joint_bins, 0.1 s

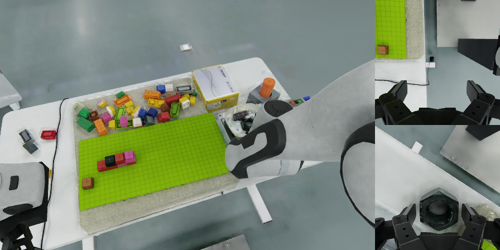R joints 0 16 -6 -148 7 164 88, 435 -306 33, 0 0 -100, -57 82 0, 66. L joints 0 -40 1 -155 0 113 44, 325 254 303, -3 -1 -100, -100 -2 3, 85. Camera 150 0 809, 54 -15 -82, -27 -96 0

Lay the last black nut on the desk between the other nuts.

129 124 127 128 126 124 129 197 128 128 128 128 128 128 128 255
